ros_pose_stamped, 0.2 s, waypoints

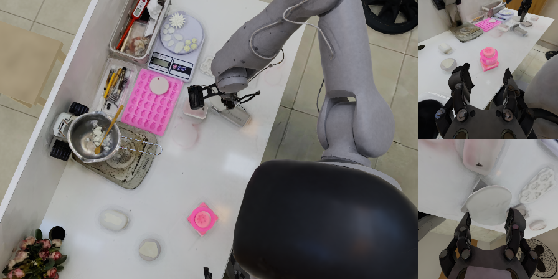R 291 -342 74, 0 -1 -100, 48 -88 1, 80. L 151 143 133, 65 -71 -27, -74 -67 -1, 68. Camera 228 9 1235, 6 -17 -98, -94 -33 0
right_pose: {position: {x: 0.2907, y: -0.3421, z: 0.0740}, orientation: {x: 0.969, y: 0.245, z: -0.002, w: 0.006}}
right_gripper: {position: 0.0799}
left_pose: {position: {x: 0.1515, y: 0.1426, z: 0.1333}, orientation: {x: 0.727, y: -0.323, z: 0.556, w: 0.242}}
left_gripper: {position: 0.0677}

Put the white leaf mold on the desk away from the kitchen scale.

right_pose: {position: {x: 0.2671, y: -0.2753, z: 0.0737}, orientation: {x: 0.967, y: 0.254, z: -0.004, w: 0.002}}
right_gripper: {position: 0.0683}
left_pose: {position: {x: 0.1475, y: 0.1459, z: 0.1331}, orientation: {x: 0.728, y: -0.325, z: 0.552, w: 0.243}}
left_gripper: {position: 0.0685}
